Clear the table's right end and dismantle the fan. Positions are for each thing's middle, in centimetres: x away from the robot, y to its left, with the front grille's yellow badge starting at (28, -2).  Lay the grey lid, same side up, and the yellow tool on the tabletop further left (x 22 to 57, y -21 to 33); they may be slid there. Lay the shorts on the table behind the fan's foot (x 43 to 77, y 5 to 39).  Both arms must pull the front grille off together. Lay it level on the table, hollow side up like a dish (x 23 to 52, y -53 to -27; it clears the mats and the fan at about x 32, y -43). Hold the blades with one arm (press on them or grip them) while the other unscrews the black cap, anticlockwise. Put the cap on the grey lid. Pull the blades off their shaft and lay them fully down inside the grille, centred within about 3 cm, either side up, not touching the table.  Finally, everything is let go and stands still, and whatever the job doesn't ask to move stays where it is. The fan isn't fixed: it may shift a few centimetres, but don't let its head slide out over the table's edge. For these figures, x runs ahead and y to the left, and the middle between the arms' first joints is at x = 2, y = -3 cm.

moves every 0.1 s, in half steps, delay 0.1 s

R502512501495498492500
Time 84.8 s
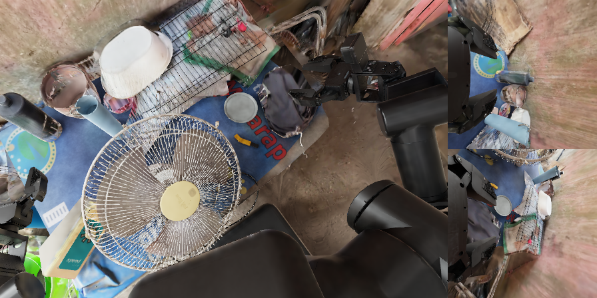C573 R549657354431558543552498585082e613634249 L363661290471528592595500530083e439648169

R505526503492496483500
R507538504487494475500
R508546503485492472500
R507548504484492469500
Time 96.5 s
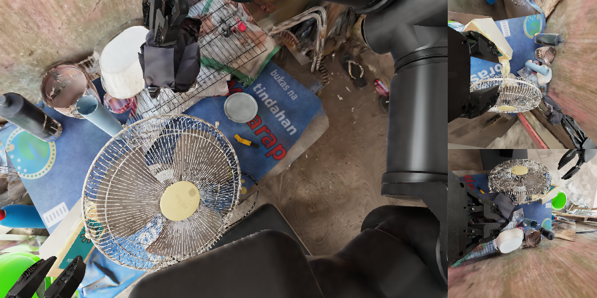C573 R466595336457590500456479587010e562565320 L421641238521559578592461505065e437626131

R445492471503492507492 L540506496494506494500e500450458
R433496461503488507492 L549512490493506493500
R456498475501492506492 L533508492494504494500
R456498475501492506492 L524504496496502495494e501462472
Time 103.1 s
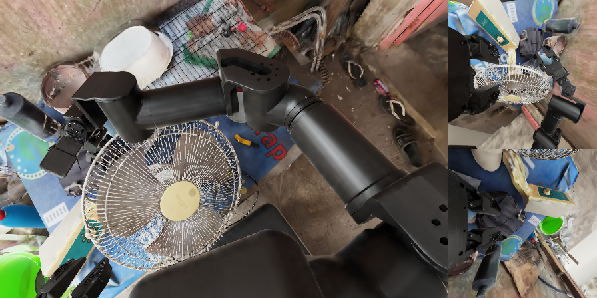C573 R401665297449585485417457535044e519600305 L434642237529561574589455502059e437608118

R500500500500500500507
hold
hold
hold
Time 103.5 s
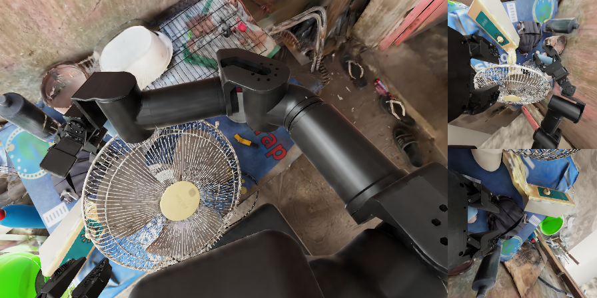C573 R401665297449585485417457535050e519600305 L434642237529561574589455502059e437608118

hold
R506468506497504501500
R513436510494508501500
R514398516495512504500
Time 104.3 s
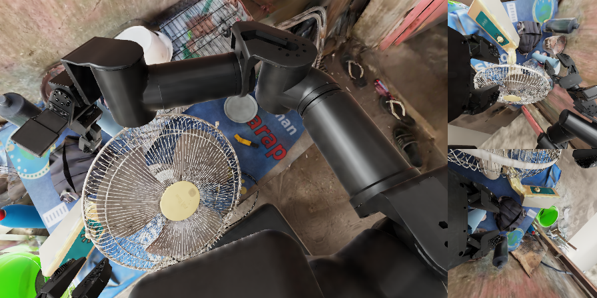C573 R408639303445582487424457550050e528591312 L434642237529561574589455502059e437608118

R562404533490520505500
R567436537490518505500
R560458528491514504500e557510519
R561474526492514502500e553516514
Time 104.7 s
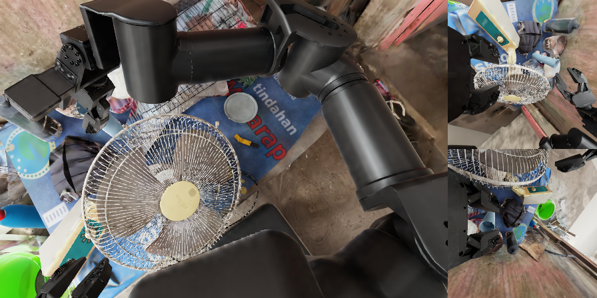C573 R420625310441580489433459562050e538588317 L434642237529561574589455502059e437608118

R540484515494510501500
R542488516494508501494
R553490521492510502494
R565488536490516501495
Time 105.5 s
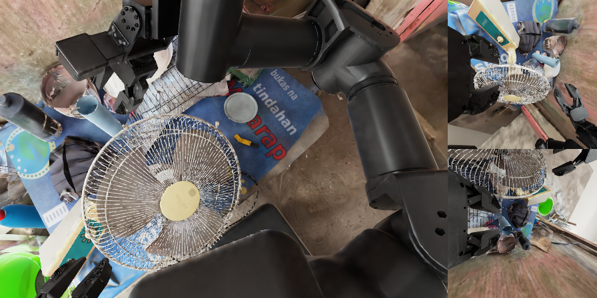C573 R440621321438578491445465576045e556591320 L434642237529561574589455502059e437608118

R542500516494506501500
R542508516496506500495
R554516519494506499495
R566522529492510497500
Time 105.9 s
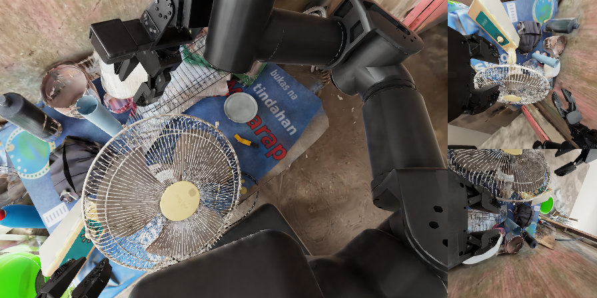C573 R449622324438578491448468579043e565593320 L434642237529561574589455502059e437608118

R542514516496506500500e537518493
R540520511496504500500e534520491
R551530513494502499500
R562538522493504496500
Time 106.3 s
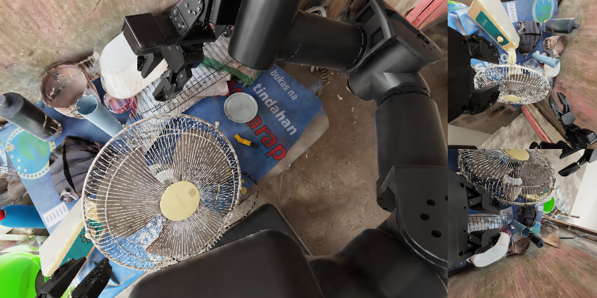C573 R461627330438578491452472583040e575596318 L434642237529561574589455502059e437608118

R539526513495502497500
R537530509495502497500
R546538512495502497500
R558548520496502495500
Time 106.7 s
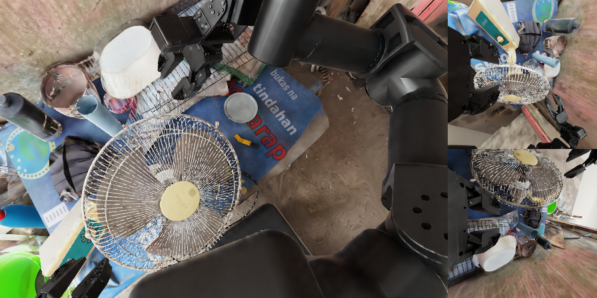C573 R470633333440579490453476585040e584597315 L434642237529561574589455502059e437608118

R537532509
R536532510495502497494
R545538514493502496494
R557550521493504496495
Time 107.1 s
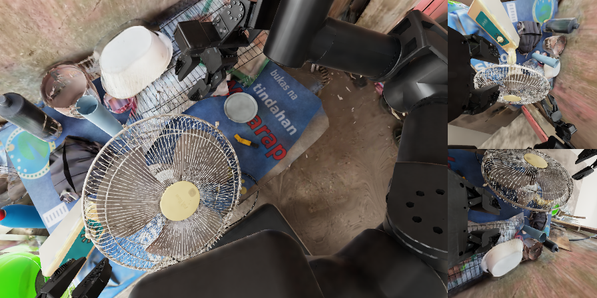C573 R478640336442580488453479586036e591597313 L434642237529561574589455502059e437608118

R538534512
R538534512495502497500
R545538514495502497500e527506484
R558550520494504494500e532506480
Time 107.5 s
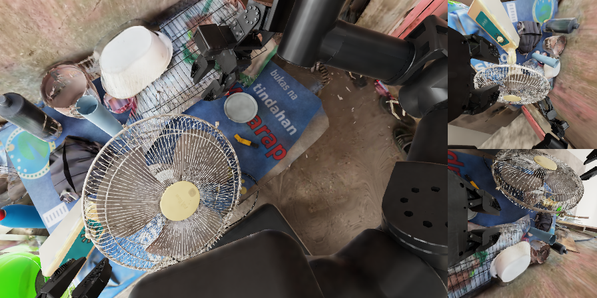C573 R487648339443581486454482587035e597597309 L434642237529561574589455502059e437608118

R538534512
R538532514497502498500
R546538517497500498500
R559550522494504494500
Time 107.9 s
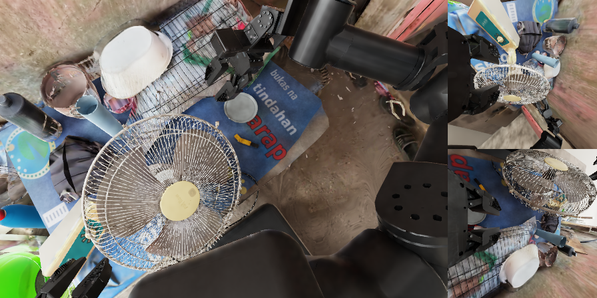C573 R496655342444582485454485588035e602597307 L434642237529561574589455502059e437608118

R538536512496502495500
R539536510495502497495
R548542513495502497495
R561552519493504493500
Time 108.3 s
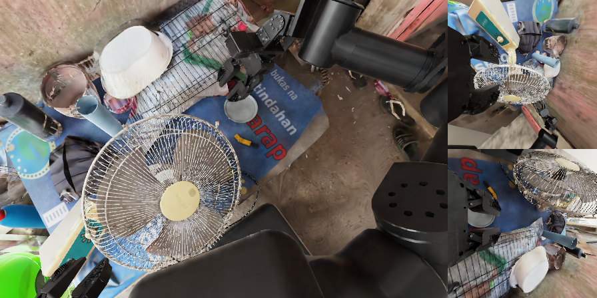C573 R503661345446582484455488588033e605596305 L434642237529561574589455502059e437608118

R539536510495502497500
R539534513495502497500
R549542516495502497500
R560552521494504494500
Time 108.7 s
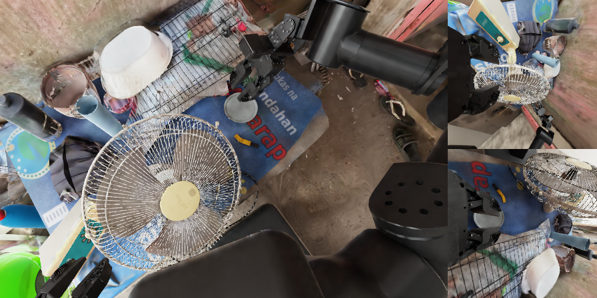C573 R513669349448583482456492589030e607596303 L434642237529561574589455502059e437608118

R542536512496502495500
R539534513496502495500
R544538513
R550544514495502497500
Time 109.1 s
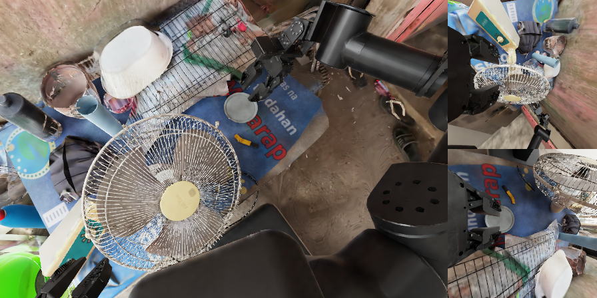C573 R521676352449584480457495590030e608597302 L434642237529561574589455502059e437608118

R542538512495502497500e498520496
R524522508
R514514504497502498495
R515514507498500499495
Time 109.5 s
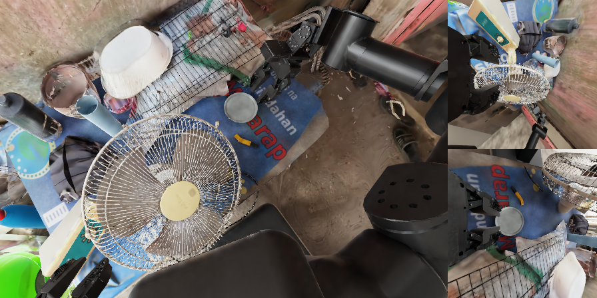C573 R527682353451585479458498591029e608599302 L434642237529561574589455502059e437608118

R518516509
R518516504498502499500
R513514501
R510512499
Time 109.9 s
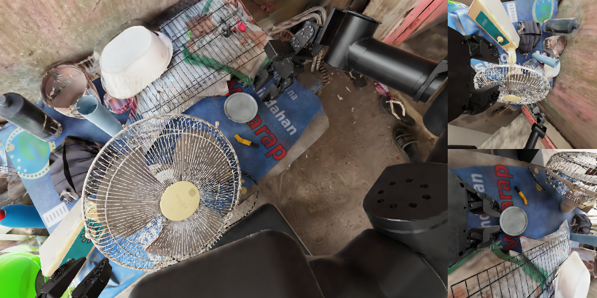C573 R530684355451585479458499591026e607600302 L434642237529561574589455502059e437608118

R508510498
R510510499497500498500
R509510501
R507508504
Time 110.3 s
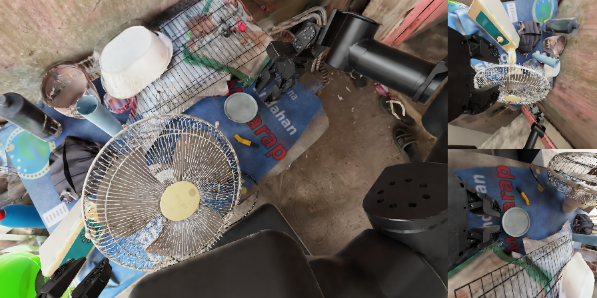C573 R532686355452585478458500591025e607601302 L434642237529561574589455502059e437608118

R503502502
hold
hold
hold
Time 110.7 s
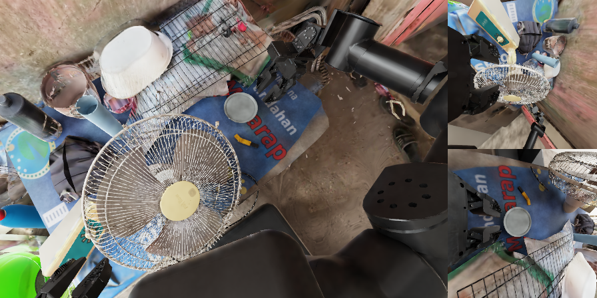C573 R533686356452585478458500591025e606601302 L434642237529561574589455502059e437608118

R496522495
R494542494
R486544489
R481532486
R466516483
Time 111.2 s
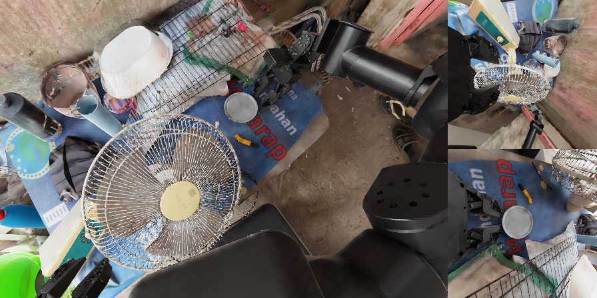C573 R530693354452585478458500591025e604605302 L434642237529561574589455502059e437608118

R455506477
R441500470
R433498468
R444500472
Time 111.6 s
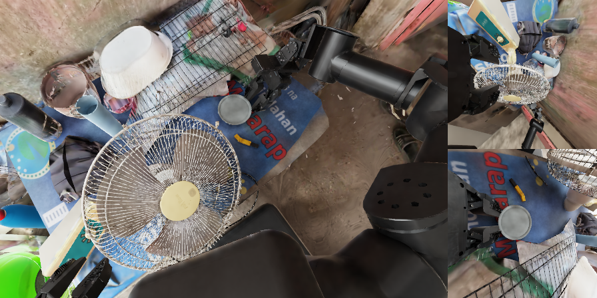C573 R520694349452585478459501591025e602607303 L434642237529561574589455502059e437608118

R443498474
R438500471
R442498471
R449500473e479526499
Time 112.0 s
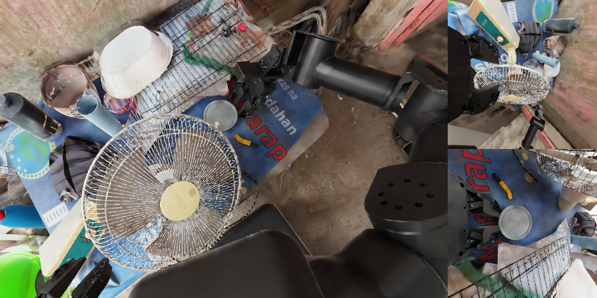C573 R509694344452585477458501591025e599610303 L434642237529561574589455502059e437608118

R452500479e479526499
R449498473
R466500483
R471498489
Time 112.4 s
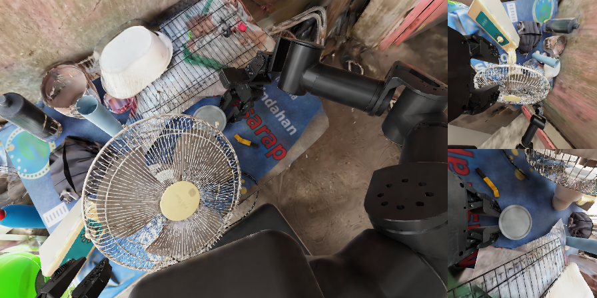C573 R500694340452585477458501591025e595614304 L434642237529561574589455502059e437608118

R476500490
R479500489
R482500491
R485500493
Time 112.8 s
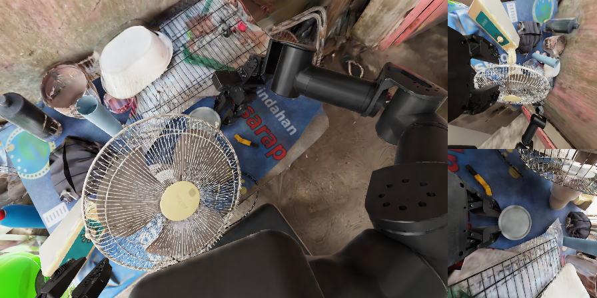C573 R496694339452585477458501591025e593615304 L434642237529561574589455502059e437608118

R485500493
R487500494
R487500494
R490500494
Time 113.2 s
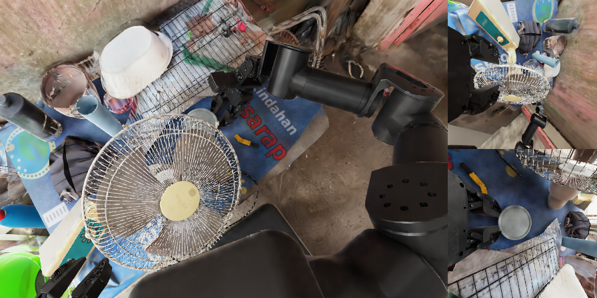C573 R494694338452585477458501591025e592616304 L434642237529561574589455502059e437608118

R491500495
R497500498
hold
hold
